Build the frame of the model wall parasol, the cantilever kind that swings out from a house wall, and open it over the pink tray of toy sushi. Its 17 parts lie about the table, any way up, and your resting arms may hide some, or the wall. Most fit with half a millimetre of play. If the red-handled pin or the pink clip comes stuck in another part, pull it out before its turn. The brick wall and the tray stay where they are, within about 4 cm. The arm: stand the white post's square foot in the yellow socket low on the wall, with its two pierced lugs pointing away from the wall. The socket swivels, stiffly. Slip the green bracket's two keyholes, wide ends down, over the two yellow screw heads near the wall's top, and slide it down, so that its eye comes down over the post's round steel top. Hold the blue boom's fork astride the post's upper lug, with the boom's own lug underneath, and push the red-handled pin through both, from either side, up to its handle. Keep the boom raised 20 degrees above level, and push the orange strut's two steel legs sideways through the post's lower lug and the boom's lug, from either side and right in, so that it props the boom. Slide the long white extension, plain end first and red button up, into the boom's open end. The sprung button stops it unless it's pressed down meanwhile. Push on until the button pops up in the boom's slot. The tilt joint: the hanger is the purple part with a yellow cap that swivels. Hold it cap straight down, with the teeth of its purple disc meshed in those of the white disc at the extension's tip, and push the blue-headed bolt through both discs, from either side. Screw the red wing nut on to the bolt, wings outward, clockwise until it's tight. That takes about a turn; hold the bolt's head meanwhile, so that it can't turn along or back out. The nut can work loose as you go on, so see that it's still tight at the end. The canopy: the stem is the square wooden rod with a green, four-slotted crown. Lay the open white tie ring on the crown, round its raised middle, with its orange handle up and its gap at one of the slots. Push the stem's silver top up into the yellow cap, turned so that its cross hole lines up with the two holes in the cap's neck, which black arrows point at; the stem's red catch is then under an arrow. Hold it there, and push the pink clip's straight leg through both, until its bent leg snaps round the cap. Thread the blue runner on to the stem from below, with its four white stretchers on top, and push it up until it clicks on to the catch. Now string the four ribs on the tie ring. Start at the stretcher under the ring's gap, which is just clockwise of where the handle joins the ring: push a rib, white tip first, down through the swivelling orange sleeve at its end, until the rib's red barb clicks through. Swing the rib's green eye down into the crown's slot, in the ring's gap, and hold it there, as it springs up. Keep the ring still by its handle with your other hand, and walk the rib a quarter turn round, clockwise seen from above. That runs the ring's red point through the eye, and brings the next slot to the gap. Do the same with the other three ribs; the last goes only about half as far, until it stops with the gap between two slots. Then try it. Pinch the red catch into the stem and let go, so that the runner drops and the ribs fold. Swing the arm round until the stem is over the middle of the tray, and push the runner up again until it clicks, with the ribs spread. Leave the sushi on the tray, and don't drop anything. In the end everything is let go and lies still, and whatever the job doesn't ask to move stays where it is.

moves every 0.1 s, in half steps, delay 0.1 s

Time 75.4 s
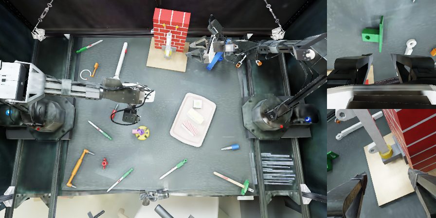C577 R530694363411541521537536586053 L474698319488593536597518486030

L484514464480500502500
L490518479488500501500
L493524491492500501500
L496526498
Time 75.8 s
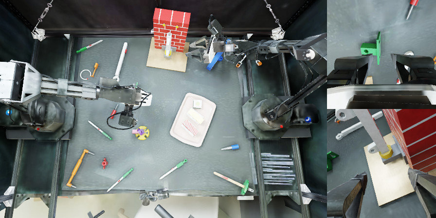C577 R530694363411541521537536586053 L471701314488595528597517485030

L496524500
L494526501
L494528503496498502500
L494528503496496502500
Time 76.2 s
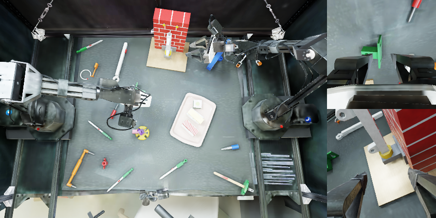C577 R530694363411541521537536586053 L471703314489595528597516483030

L491526505496496504500
L493520505496496504500
L496514504
L496510502
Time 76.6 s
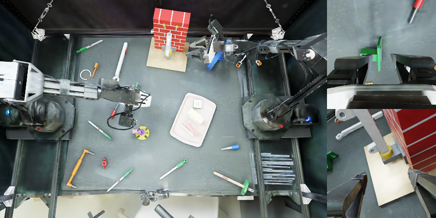C577 R530694363411541521537536586053 L471705315489596527597516484030

L496510502
L498510502
L498510502
L496512502
L496510502
L496510502
L496510502
L496510502
L496510502
L496510504
L496510502
L496510502
L496510502
L496510502
L496510502
L498508502
